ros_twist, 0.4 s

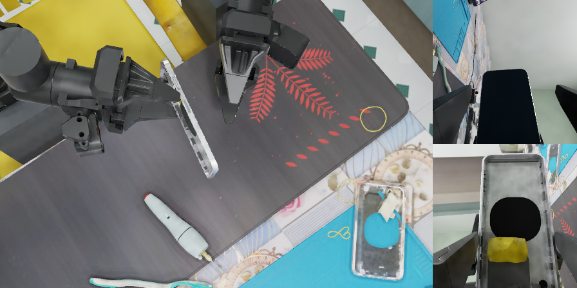R 255 -33 218, 66 74 -12, -10 -6 -99, 73. L 300 33 218, 73 -68 -3, 6 2 100, 86. Camera 480 -109 875, -22 14 -97, 55 84 0

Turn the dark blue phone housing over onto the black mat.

right_twist: {linear: {x: 0.000, y: 0.000, z: 0.000}, angular: {x: 0.00, y: 0.00, z: 0.00}}
right_gripper: {position: 0.067}
left_twist: {linear: {x: -0.011, y: -0.004, z: 0.001}, angular: {x: -0.07, y: 0.03, z: -0.04}}
left_gripper: {position: 0.086}
